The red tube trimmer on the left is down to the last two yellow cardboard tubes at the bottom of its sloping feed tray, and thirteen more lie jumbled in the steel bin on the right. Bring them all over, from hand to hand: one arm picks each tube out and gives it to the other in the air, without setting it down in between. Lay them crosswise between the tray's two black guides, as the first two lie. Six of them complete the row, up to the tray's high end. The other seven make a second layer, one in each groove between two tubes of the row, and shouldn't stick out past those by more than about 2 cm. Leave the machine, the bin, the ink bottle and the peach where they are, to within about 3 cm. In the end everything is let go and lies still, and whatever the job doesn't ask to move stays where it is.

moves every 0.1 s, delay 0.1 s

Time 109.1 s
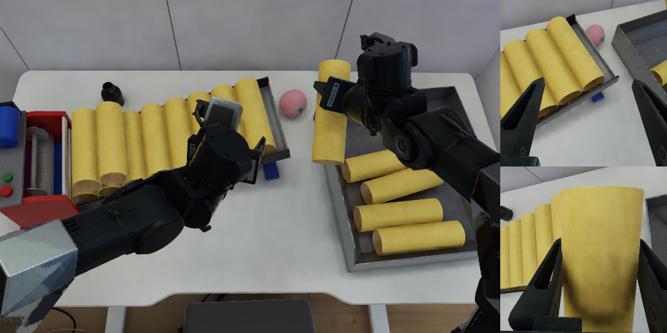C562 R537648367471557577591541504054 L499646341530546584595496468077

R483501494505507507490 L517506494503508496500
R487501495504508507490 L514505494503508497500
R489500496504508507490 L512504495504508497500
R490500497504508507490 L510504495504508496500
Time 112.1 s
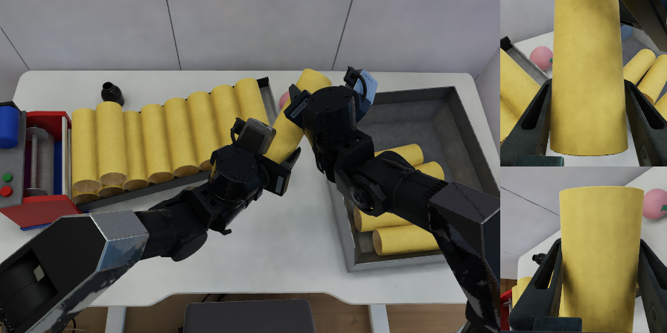C562 R526648363484540590576564485054 L516657344557528577582491444054

L500497501500499499488
L500497501500500499488
L500497501500500499488
R500500500500500500523 L500497501
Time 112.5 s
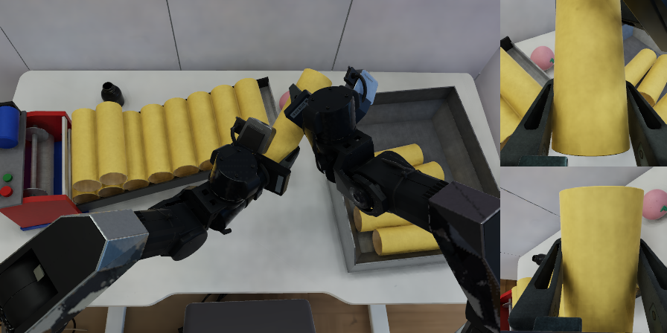C562 R526648363484540590576564485054 L516657344557529577582491444054

R500500500500500500523 L500498501
R502495493500500500515
R505490486
R508486478 L489500503500498501490
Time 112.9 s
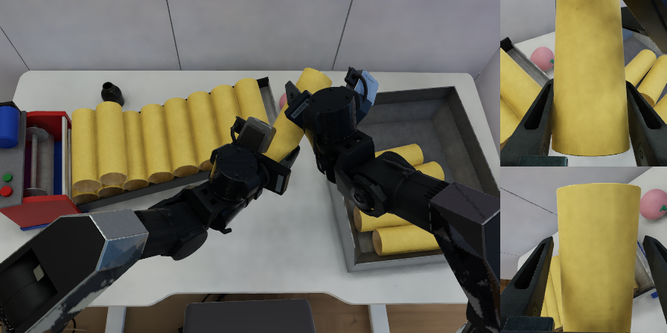C562 R527648362485540590575564484075 L516656344557529577582491444054

R510486474499500500500 L478502505499497502490
R514501480495503500500 L469506507498494503490
R517514488493505501500 L464506508497492504490
R519525495491507500500 L464507507496491505490
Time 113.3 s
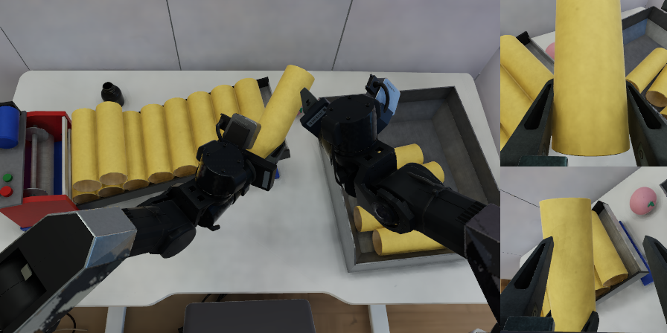C562 R532645355486543589574565480075 L508657347551531580585492448054

R521528499489509500500 L463506507496491505490
R524527504489510501500 L463506507496491505490
R524528506489510500500 L463506507496490505490
R523527507490510500500 L463506507496490505490
